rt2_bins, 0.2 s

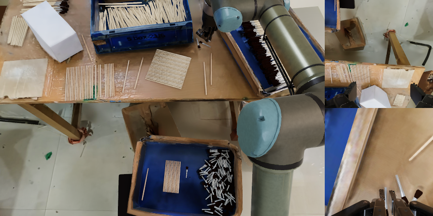R 808 -228 384, 5 -6 -100, -54 84 -7, 11. L 375 435 676, 49 0 -87, 0 100 1, 88. Camera 181 35 1177, 38 -4 -92, -11 -99 0

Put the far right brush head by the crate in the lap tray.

0 128 128 128 128 128 128 227 128 128 128 128 128 128 0
